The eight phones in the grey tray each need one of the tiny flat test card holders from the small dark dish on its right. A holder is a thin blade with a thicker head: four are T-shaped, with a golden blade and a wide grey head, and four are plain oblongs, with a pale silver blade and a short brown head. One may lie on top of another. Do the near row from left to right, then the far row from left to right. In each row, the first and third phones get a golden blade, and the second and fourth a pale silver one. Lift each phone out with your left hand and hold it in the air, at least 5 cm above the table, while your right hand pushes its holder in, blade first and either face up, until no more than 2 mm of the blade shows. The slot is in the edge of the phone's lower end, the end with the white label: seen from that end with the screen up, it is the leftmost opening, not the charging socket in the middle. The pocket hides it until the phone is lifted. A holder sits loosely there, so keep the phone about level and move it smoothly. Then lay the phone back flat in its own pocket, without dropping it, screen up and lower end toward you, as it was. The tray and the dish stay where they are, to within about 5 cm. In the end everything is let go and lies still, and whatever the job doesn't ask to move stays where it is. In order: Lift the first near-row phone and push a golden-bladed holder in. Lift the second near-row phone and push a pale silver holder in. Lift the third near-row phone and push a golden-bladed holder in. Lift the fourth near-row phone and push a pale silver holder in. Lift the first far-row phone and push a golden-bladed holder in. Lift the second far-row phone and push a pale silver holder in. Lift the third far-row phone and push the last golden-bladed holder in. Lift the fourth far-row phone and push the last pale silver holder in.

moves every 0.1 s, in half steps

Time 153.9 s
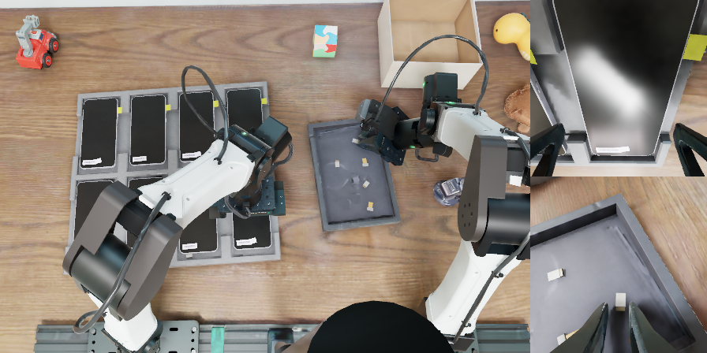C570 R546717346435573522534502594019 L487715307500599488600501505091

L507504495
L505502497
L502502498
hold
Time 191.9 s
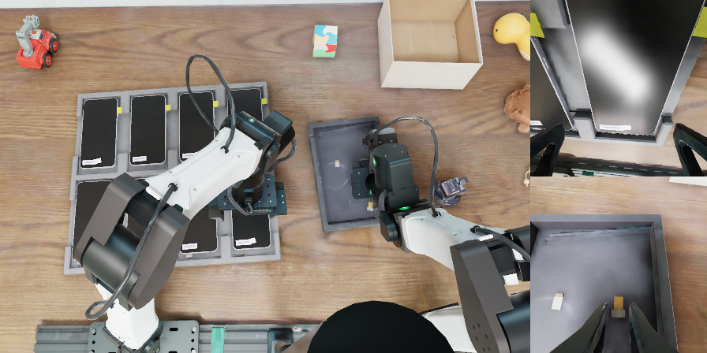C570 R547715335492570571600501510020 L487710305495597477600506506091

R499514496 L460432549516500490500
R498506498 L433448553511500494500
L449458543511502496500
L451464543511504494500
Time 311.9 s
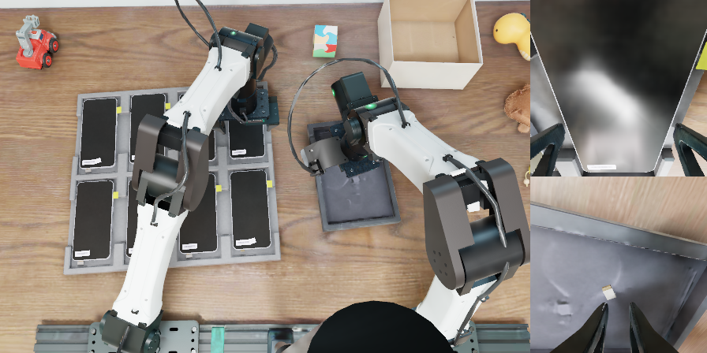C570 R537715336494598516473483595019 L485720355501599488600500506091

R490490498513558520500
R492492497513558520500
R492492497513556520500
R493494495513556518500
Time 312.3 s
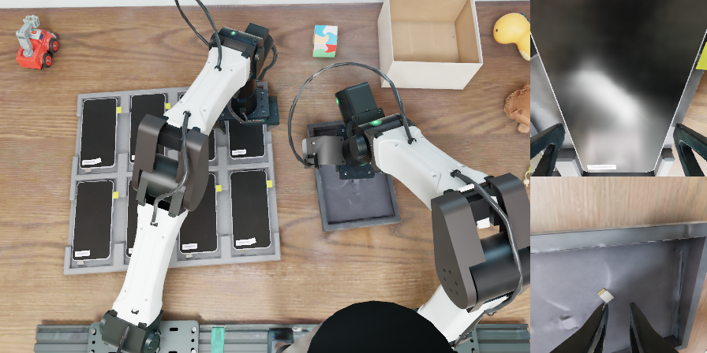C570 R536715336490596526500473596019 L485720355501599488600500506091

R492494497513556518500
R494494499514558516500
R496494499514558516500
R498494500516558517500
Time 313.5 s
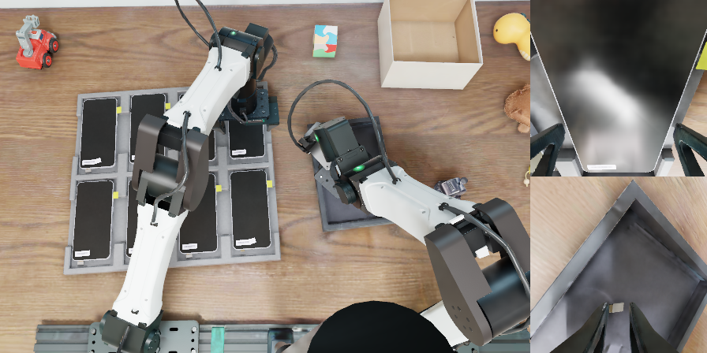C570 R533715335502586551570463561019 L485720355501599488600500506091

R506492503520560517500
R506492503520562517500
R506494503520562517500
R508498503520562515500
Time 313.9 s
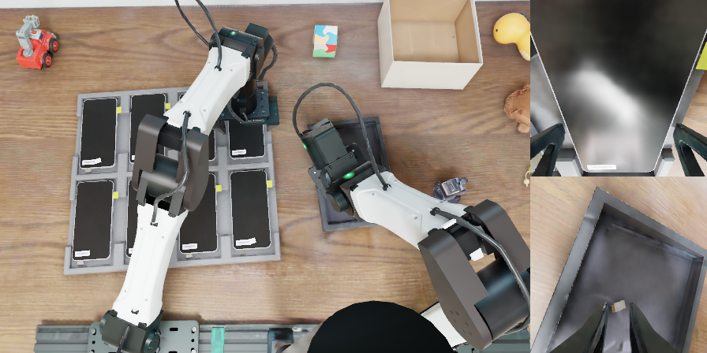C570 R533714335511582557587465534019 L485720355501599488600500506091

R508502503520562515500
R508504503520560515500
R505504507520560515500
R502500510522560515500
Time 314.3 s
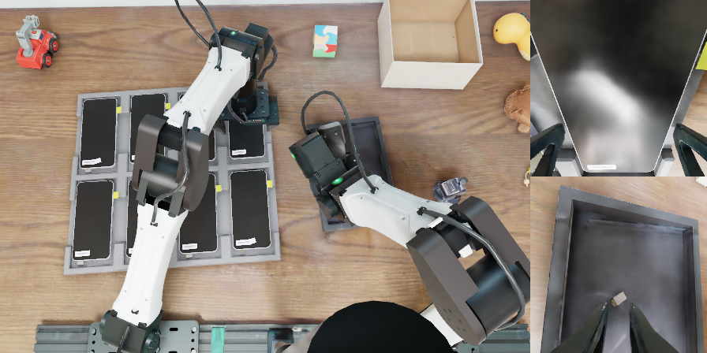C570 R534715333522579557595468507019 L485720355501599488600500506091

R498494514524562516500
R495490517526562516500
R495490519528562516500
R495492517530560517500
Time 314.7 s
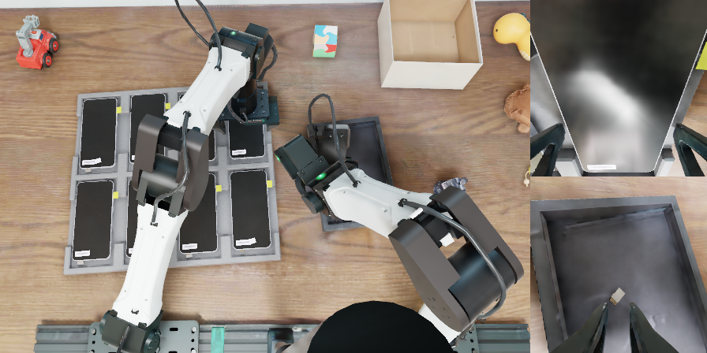C570 R534715333534577555594474479019 L485720355501599488600500506091

R495492517530560517500
R496492516530560517500
R493492517532560517500
R491494517532560517500
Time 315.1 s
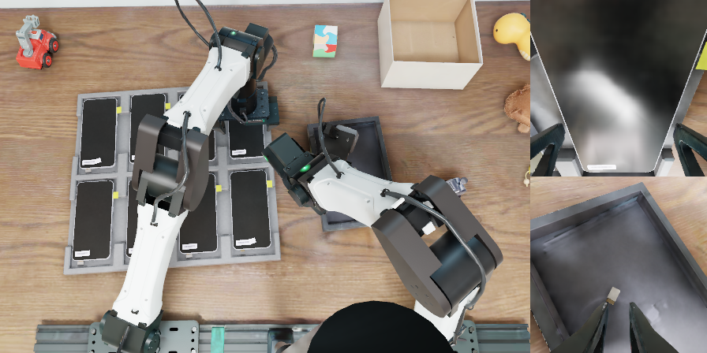C570 R534715333544574550586481452019 L485720355501599488600500506091

R491494517532558517500
R489496517532558517500
R489496517532558517500
R489498517528542514500
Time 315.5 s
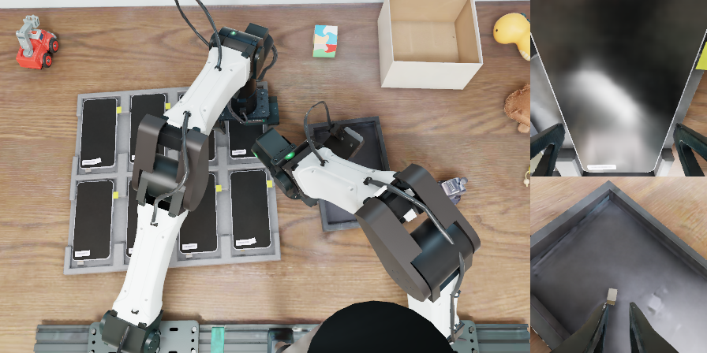C570 R534714333552573544572489432020 L485720355501599488600500506091

R489500517523526510500
R492498515516514504500
R492498515512508500500
R492500515509506497500
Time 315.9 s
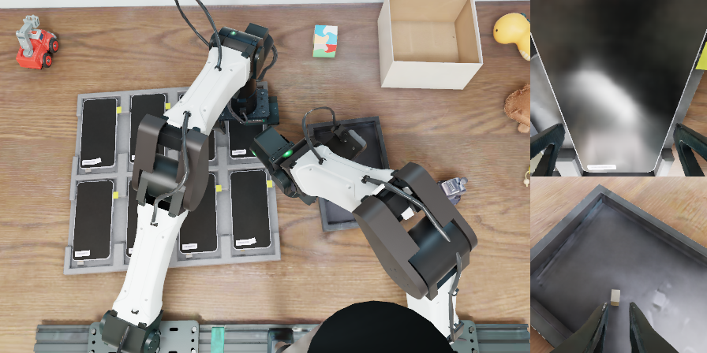C570 R534714334553573544565498424020 L485720355501599488600500506091

R494500513509504497500
R497500510507502497500
R499498506
R499500504
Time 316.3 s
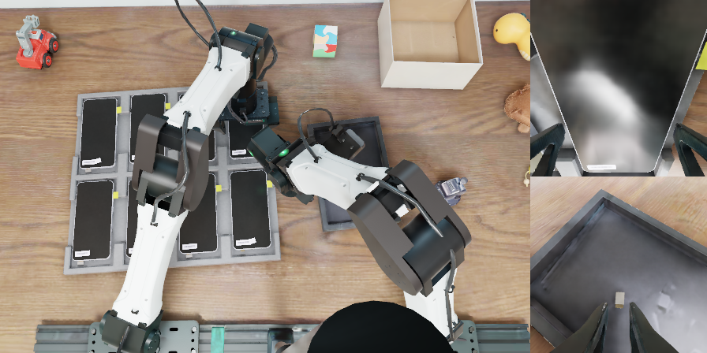C570 R533714335555571544564499423020 L485720355501599488600500506091

hold
hold
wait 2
R500506502
R502512502500502502500
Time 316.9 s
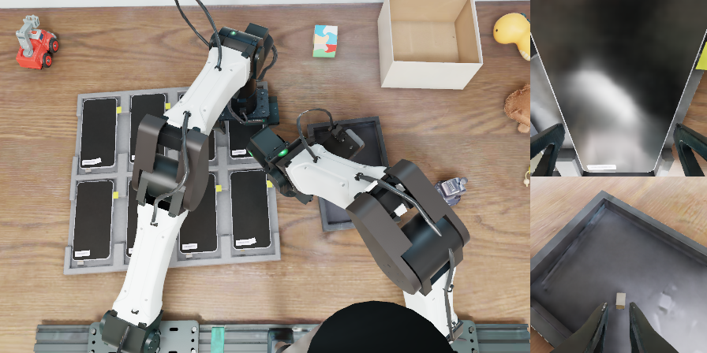C570 R533714335555570545564499423020 L485720355501599488600500506091

R504516503
R508516503
R510516502498504500500
R510514498
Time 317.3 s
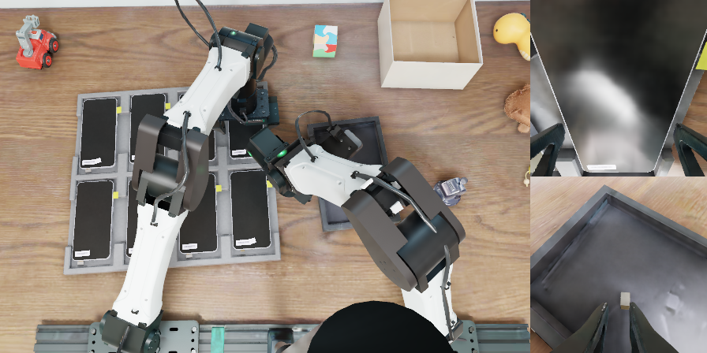C570 R533716336555570545564500423020 L485720355501599488600500506091

R509510497
R508504499
R506502499
R506502499
R506502499
R506502499
R506502501
R506502499
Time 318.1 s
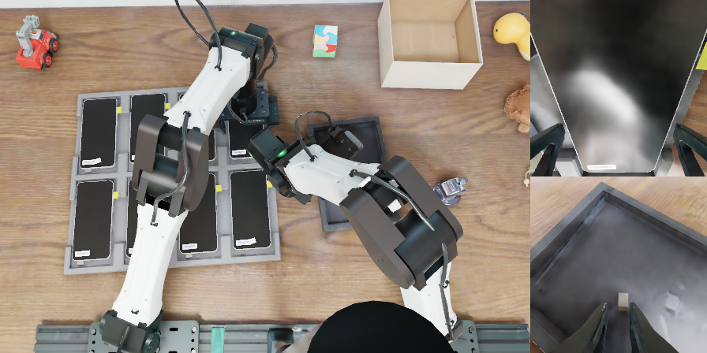C570 R533717336555570544563499422020 L485720355501599488600500506091

R504502499
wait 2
R502506498
R505510497500504500500
R505512495
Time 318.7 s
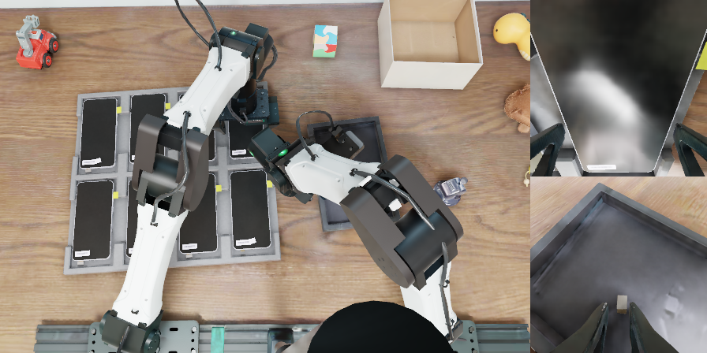C570 R534717336556570544562499422020 L485720355501599488600500506091

R505514495
R505510497
R505510495
R505510495
R505510495
R505510495
R505510495
R505508495
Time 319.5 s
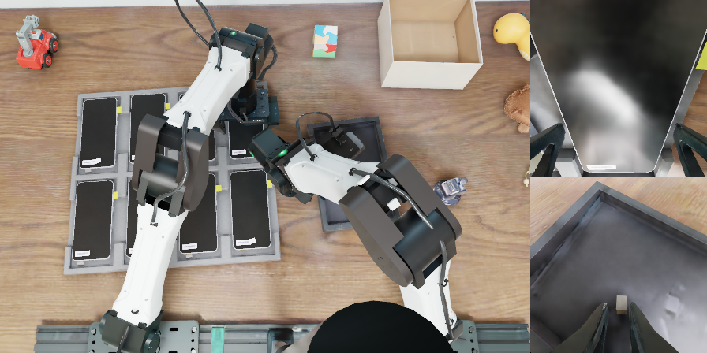C570 R534718336556570544562500421020 L485720355501599488600500506091

R505508495
R505508495
R503508494
R503508494
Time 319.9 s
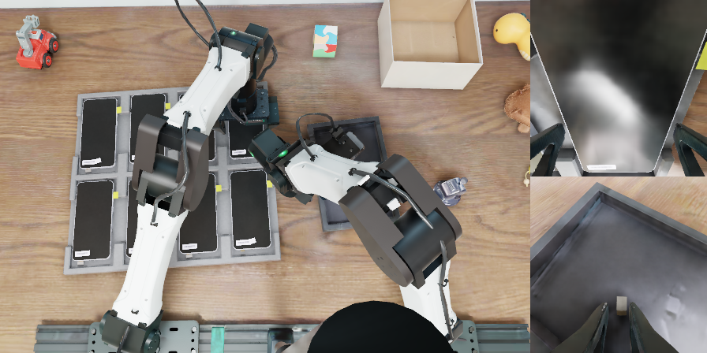C570 R534718336556570544561501421020 L485720355501599488600500506091

R503508494
R503508494
R503506494496500499481 L500498500500500500469
R503504494496500499481 L500500500500500502469
R503502492494500499494 L500500500500500500485
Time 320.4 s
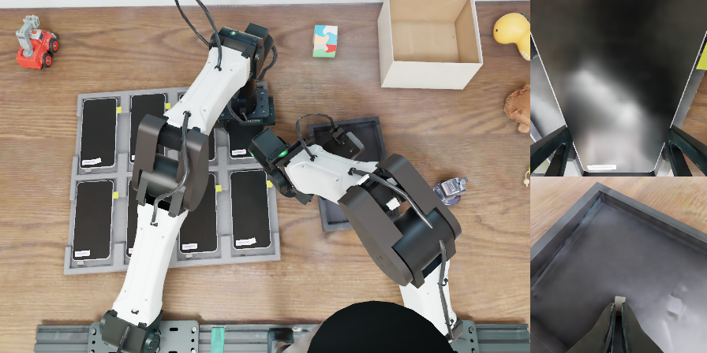C570 R534718336556570545561501421008 L485720355501599488600500506076

R501502494496498501493 L502500502502500500485
R506482499496498501493 L502480500500500500485
R510460500 L500462500
R508444501498484500493 L500440502502486500490
R501426504502470502493 L501426508507472497490
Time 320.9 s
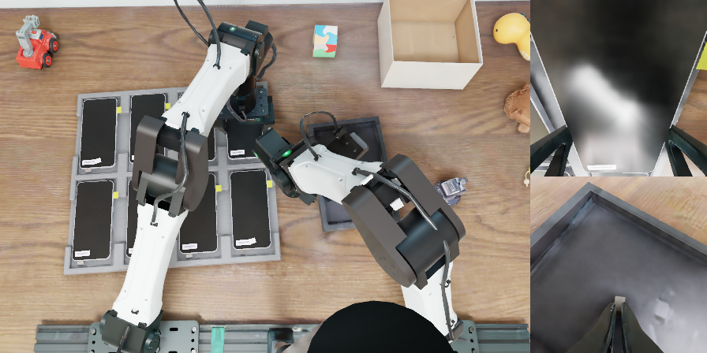C570 R537717334556570543563497423008 L484716353500599485600502509076

R479416503510456503494 L490426498509460497490
R464412501512448504494 L479422491509452497490
R455424489510444500494 L469418477511450496490
R446438480509440497494 L459420476513446496490
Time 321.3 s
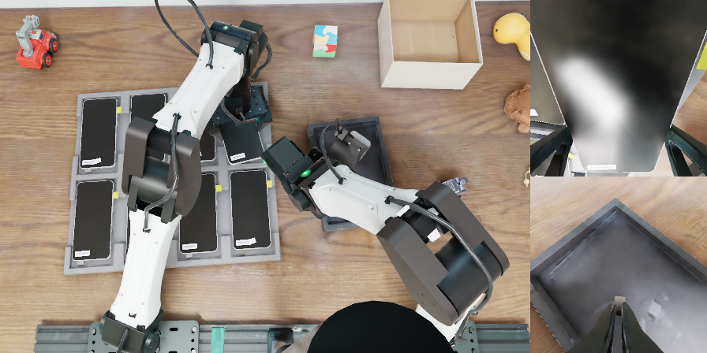C570 R534711333543569558579502438008 L481711349501599484596504529076

R441446477509440495494 L456430467511446496490
R441450475509442495494 L460440459509446497490
R441450475510442498494 L492450456507446497490
R441450475510442498494 L520456459509446497490
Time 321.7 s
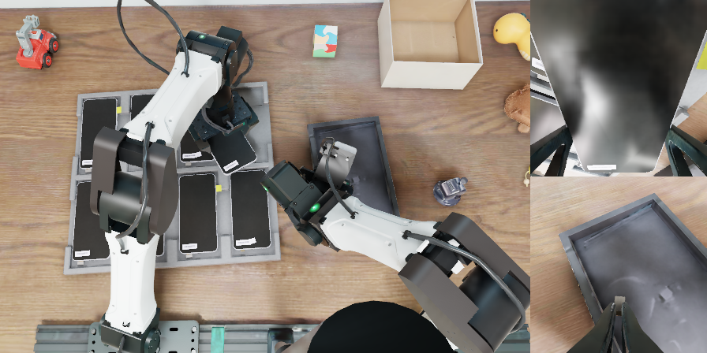C570 R527709328526567570593503463008 L476706342504599486585504553076

R439450475510442498494 L539462471509450497490
R437452474510440498494 L550466475507454497490
R435454472510440500494 L536470487507468495490
R436454470512440500494 L517470496507478495490
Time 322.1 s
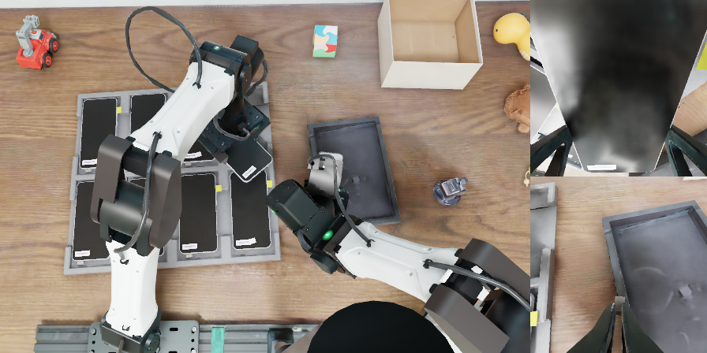C570 R520707323506564576599503490008 L482706338505599487573505568076

R434454470512440500494 L504468501507488497490
R434456468512440500494 L501466504509492497490
R432456471512440500494 L501466504509496495490
R429456473512440500494 L503466507509498495490
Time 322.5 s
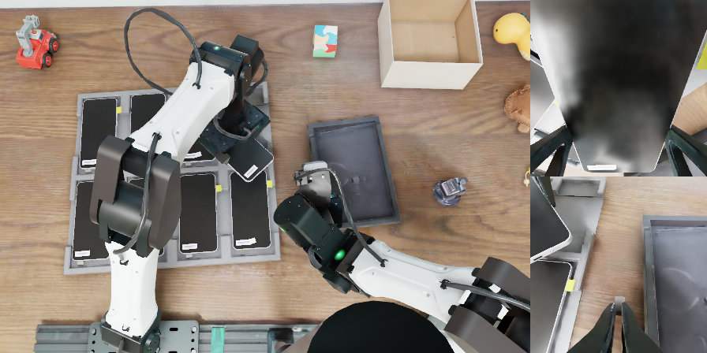C570 R513705318485562577599503517008 L483705338506599489571504571076

R424456480512438502494 L501472504507500497490
R425456487512440502494 L500484502
R439458491512452504494 L500494502
R446460498510460503494
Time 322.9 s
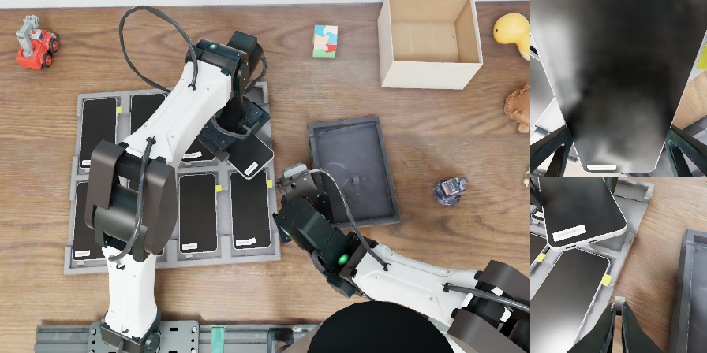C570 R505704315467561572591501540007 L483702338507599491571501571076

R453464505510466503494
R456462511509470505494
R456464511509474505494
R460462510509480505494
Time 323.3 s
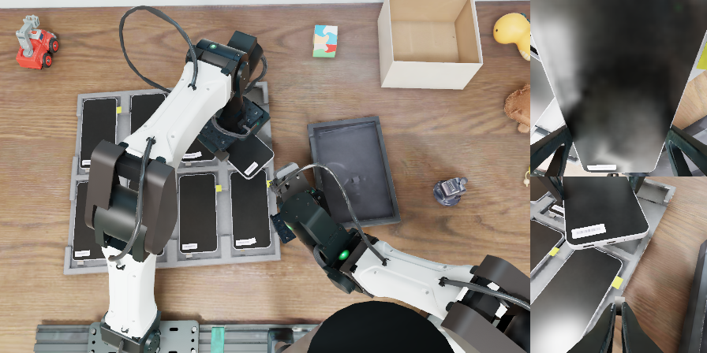C570 R502705315460561568586500551007 L483702338507599491571501571076

R459456514511484508494
R459450520511490510494
R456448524510492512494
R456444526510494512494
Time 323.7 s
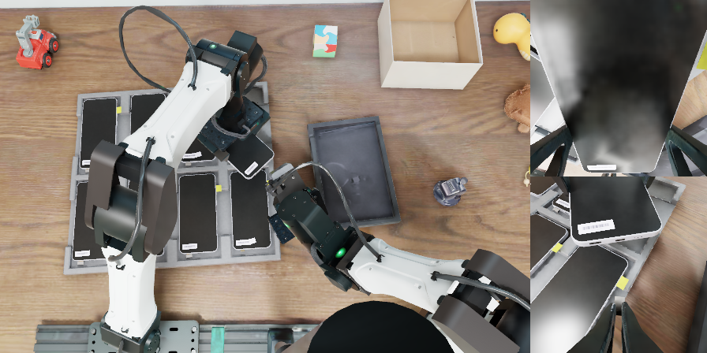C570 R501707315459562567585499553007 L483702338507599491571501571076

R460442522512494512494
R464442521512494512494
R467444517512494512494
R467444517512494512494
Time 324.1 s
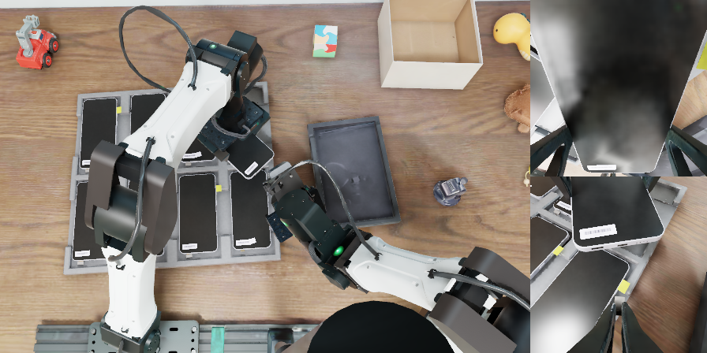C570 R500706316458562567584499553007 L483702338507599491571501571076

R469444518510496512494
R469446518510496512494
R474452514509496509494
R485468506507496507494
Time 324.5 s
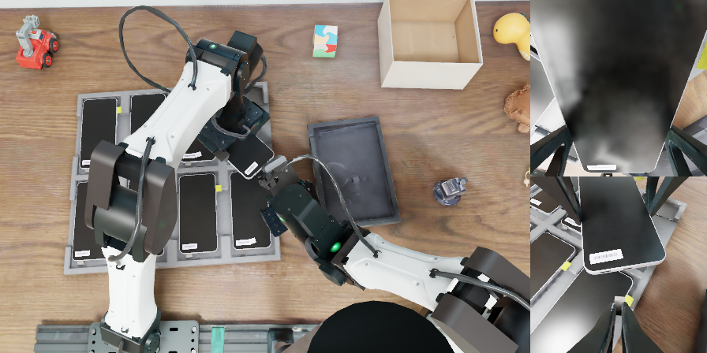C570 R497702318456558568584500554007 L483702338507599491571501571076

R491478503505498505494
R496484501
R496488501
R496492501
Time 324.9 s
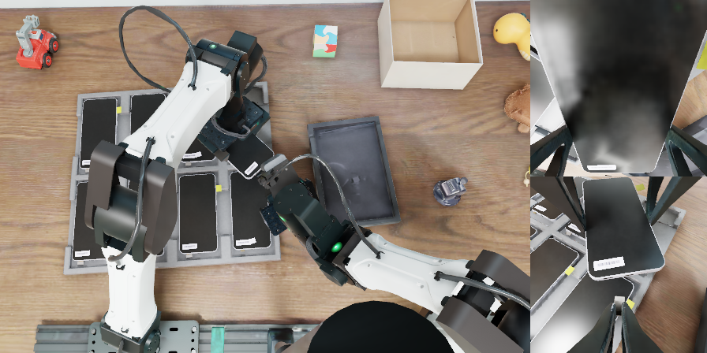C570 R496700318454557568584501555007 L483702338507599491571501571076

R498496502
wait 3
L506498499
L513500496
L517500494502502500490
L522500491502504500490
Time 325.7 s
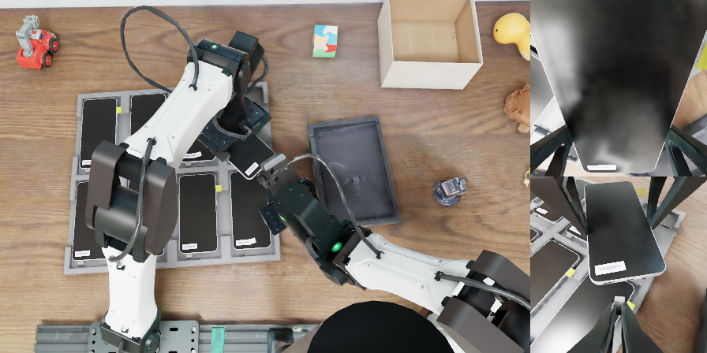C570 R496700318454556569583501555007 L483702338507599491571501570076

L520500491
L516502490
L514504490498502500490
L514504490
